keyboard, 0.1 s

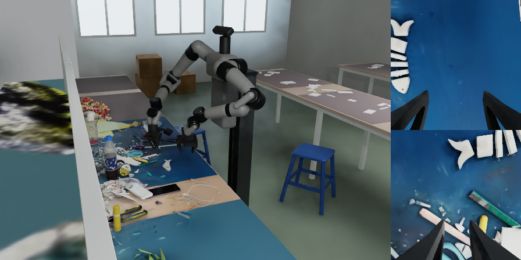R -224 762 1814, 8 100 -3, -29 -1 -96, 27. L -47 748 1713, -5 95 30, 99 0 16, 59. Base. Camera 842, 0 34 94, 100 0 0

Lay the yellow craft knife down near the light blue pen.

B 5 -1 0.0
